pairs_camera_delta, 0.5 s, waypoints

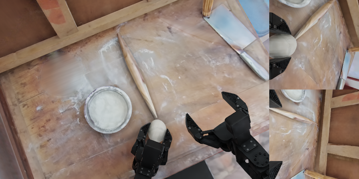R 186 29 908, -41 -57 71, 86 -51 8, 108. L 71 126 1044, 27 -59 76, 94 33 -8, 53. Camera 1090, 0 -22 -97

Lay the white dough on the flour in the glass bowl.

L: position x=-69 y=-47 z=-38 rotation rx=+0.4 ry=+0.8 rz=+1.7 grip=-20
